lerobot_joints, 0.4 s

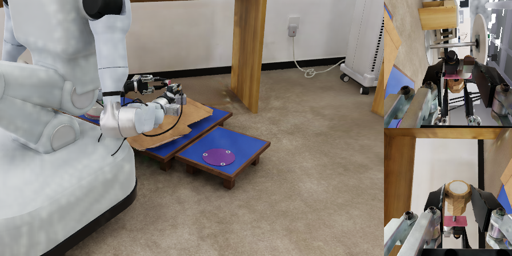R joints -72 74 5 89 102 9 -25, 499 -93 306, 96 27 2, 2 0 -100, 28. L joints 61 -68 0 -83 -99 10 24, 501 -7 309, 75 -66 2, -6 -4 100, 34. Camera -823 -1100 959, 73 51 -46, 58 -82 0
{"right_j1.pos": -72.2, "right_j2.pos": 74.0, "right_j3.pos": 4.8, "right_j4.pos": 88.6, "right_j5.pos": 101.5, "right_j6.pos": 8.6, "right_j7.pos": -24.9, "right_grip.pos": 28, "left_j1.pos": 61.0, "left_j2.pos": -67.9, "left_j3.pos": -0.2, "left_j4.pos": -83.3, "left_j5.pos": -99.3, "left_j6.pos": 10.4, "left_j7.pos": 24.1, "left_grip.pos": 34}

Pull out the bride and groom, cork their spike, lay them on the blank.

{"right_j1.pos": -72.2, "right_j2.pos": 74.0, "right_j3.pos": 4.8, "right_j4.pos": 88.6, "right_j5.pos": 101.5, "right_j6.pos": 8.6, "right_j7.pos": -24.9, "right_grip.pos": 16, "left_j1.pos": 60.6, "left_j2.pos": -70.3, "left_j3.pos": 1.3, "left_j4.pos": -83.2, "left_j5.pos": -97.7, "left_j6.pos": 8.4, "left_j7.pos": 22.8, "left_grip.pos": 18}
